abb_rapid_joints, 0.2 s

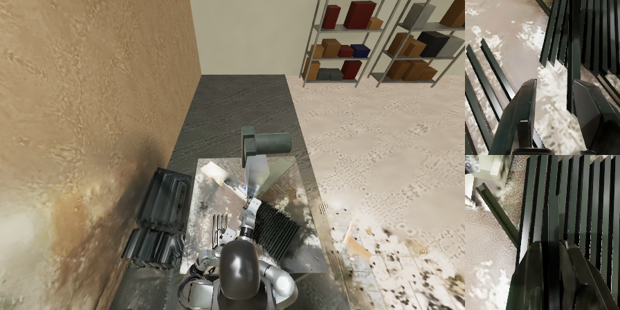R joints -94 37 -79 19 -38 54 -33, 379 -87 67, 47 -35 -81, -59 -81 1, 12. L joints -25 30 -17 -47 -75 71 49, 249 31 92, 69 -42 -59, -52 -85 0, 29. Camera -53 14 1055, 66 1 -75, -1 -100 -3
T_ROB_R: MoveAbsJ [-94.3,36.7,-78.7,18.6,-37.8,53.8,-33.2], vmax, fine, tool0;
T_ROB_R: g_MoveTo 12.3;
T_ROB_L: MoveAbsJ [-24.7,30.3,-16.8,-47.0,-75.4,71.4,48.7], vmax, fine, tool0;
T_ROB_L: g_MoveTo 29.3;

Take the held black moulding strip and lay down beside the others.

T_ROB_R: MoveAbsJ [-94.8,36.9,-78.9,19.5,-37.2,52.9,-34.2], vmax, fine, tool0;
T_ROB_R: g_MoveTo 0.0;
T_ROB_L: MoveAbsJ [-29.6,28.0,-22.3,-42.7,-70.8,71.3,44.3], vmax, fine, tool0;
T_ROB_L: g_MoveTo 30.2;
